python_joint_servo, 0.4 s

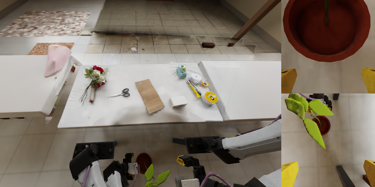R joints 133 62 34 -43 21 40, -101 -115 490, 6 46 -89, 100 -2 6, 94. L joints -141 175 35 74 -25 -48, -134 116 150, -3 -56 -83, -100 -2 5, 93. Camera 65 72 971, 45 -5 -89, -4 -100 3
right.servo_j([2.323, 1.085, 0.588, -0.757, 0.366, 0.697])
right.gripper.move(0.094)
left.servo_j([-2.465, 3.062, 0.617, 1.299, -0.428, -0.831])
left.gripper.move(0.093)

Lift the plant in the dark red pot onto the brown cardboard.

right.servo_j([2.609, 1.296, 0.526, -0.509, 0.562, 1.101])
left.servo_j([-2.489, 3.270, 0.738, 1.419, -0.495, -0.751])
left.gripper.move(0.094)
